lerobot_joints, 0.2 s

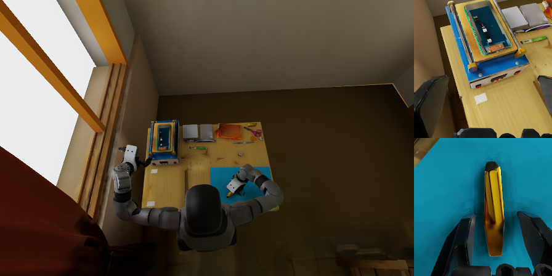R joints -39 -64 55 2 -2 -19 70, 178 -160 17, -27 30 -92, 75 66 0, 39. L joints -30 78 28 -9 -44 85 -46, 297 279 250, 71 -30 -63, -36 -93 4, 81. Camera -141 3 1169, 49 -3 -87, -6 -100 0
{"right_j1.pos": -39.3, "right_j2.pos": -64.1, "right_j3.pos": 54.6, "right_j4.pos": 2.5, "right_j5.pos": -2.3, "right_j6.pos": -19.1, "right_j7.pos": 69.7, "right_grip.pos": 48, "left_j1.pos": -30.3, "left_j2.pos": 78.4, "left_j3.pos": 27.7, "left_j4.pos": -8.5, "left_j5.pos": -44.1, "left_j6.pos": 85.0, "left_j7.pos": -45.7, "left_grip.pos": 100}

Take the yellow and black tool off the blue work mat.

{"right_j1.pos": -39.0, "right_j2.pos": -64.0, "right_j3.pos": 54.8, "right_j4.pos": 2.3, "right_j5.pos": -2.3, "right_j6.pos": -19.1, "right_j7.pos": 69.4, "right_grip.pos": 49, "left_j1.pos": -30.3, "left_j2.pos": 78.4, "left_j3.pos": 27.7, "left_j4.pos": -8.5, "left_j5.pos": -44.1, "left_j6.pos": 85.0, "left_j7.pos": -45.7, "left_grip.pos": 100}
